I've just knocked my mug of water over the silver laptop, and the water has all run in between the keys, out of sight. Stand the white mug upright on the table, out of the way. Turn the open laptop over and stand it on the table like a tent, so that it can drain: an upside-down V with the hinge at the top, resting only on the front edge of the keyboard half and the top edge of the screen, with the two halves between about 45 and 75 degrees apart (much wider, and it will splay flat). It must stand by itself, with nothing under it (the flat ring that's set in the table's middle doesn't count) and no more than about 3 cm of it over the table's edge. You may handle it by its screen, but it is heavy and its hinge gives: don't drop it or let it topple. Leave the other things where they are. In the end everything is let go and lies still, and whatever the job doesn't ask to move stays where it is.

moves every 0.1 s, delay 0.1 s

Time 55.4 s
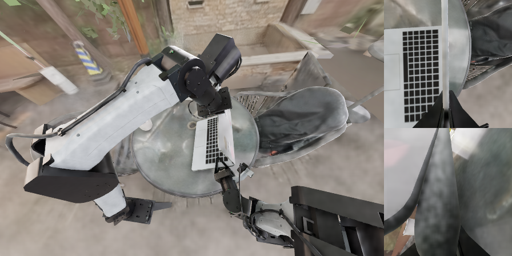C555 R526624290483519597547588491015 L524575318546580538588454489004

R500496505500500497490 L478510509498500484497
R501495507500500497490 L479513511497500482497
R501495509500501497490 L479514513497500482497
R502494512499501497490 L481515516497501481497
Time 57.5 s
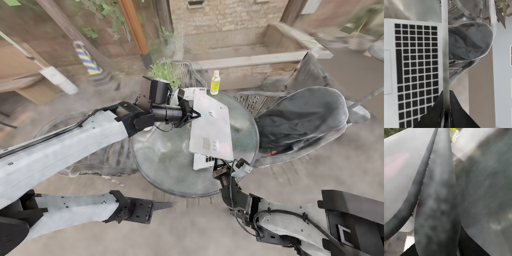C555 R525621292484522596561579493015 L504584321580548535553416494004

R493492501499500491490 L474516503498500480497
R493492501499500492490 L476518503497500480497
R494492502499500492490 L478517503497499481497
R495493502499500494490 L484513503497499486497
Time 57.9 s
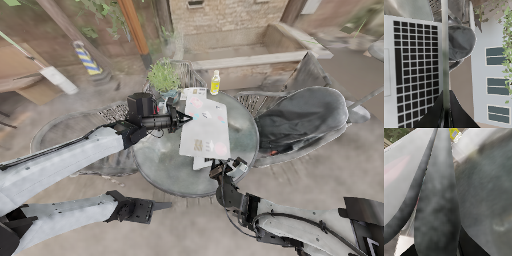C555 R522619292486523596569572493015 L496589321589531534535406495004

R496494502499500495490 L487512503497499488497
R496494502499501496490 L488513504497499489497
R496495502499501497490 L489514504497499489497
R497495502499501498490 L491514505497500489497
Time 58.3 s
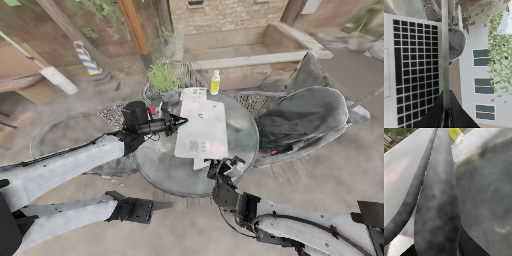C555 R521618292487524596574567494015 L492591321591521535525403495004

R499496502 L495512505497500492497
R499496502 L495511505497500492497
R498496502499501500490 L495511505496500492497
R498495502499501499490 L494512505496500491497
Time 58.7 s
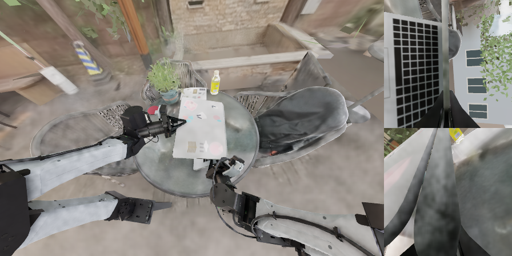C555 R520617292487524596575566493015 L490593321593516534518402495004

R498495502 L493512505496500491497
R499496502 L495510504497499493497
R499496502 L497508504497499495497
R500496502 L497506504497499497497
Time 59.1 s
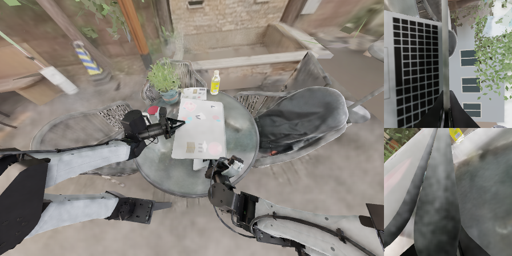C555 R520617292488525596576564493015 L489595321593511534513401496004

R500497502 L498506504497499497497
R500497502 L498506504497499497497
R500498502 L499506504497499497497
R500498502 L499506504497499498497
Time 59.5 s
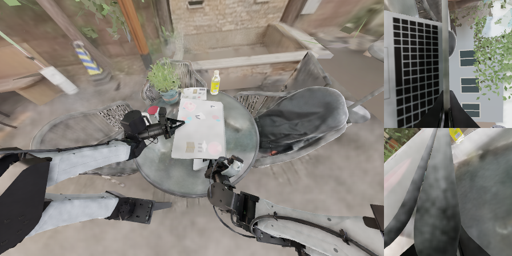C555 R520617292488525596577564493015 L489595322593510534512401496004

R501498501 L499505503498499498497
R500499501 L499504503
L499503502
L499502502
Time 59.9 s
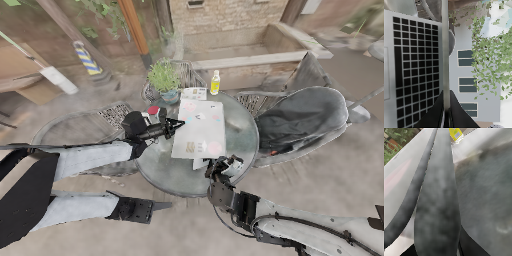C555 R520617292488526596576565492015 L489596322594509534511401497004

L499502502
L499502502
L499502502
L499502502
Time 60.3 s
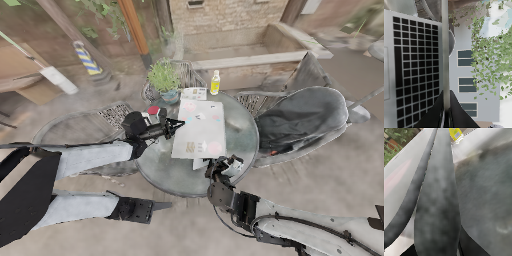C555 R520617292488526596576565492015 L489596322594509534510401497004

L499501502
L499501502
L499501502
L499501502
L499501501
L499501502499499500540
L499501501499499500540
L502502497503502502527
R499497500501498494490 L512503486506508504500
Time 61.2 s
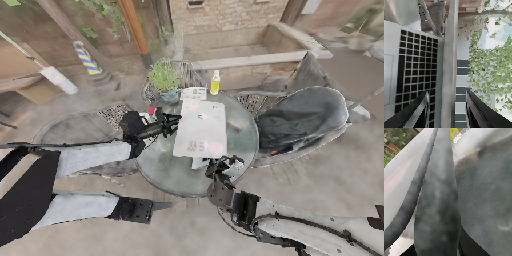C555 R520617293488526596571570489015 L485595327590509543507400506043

R499497500501498492490 L512503485507509504500
R498497500502498492490 L512503486507509504500
R498497500502497491490 L509503488507508504500
R498497500502497491490 L497502488506506504500
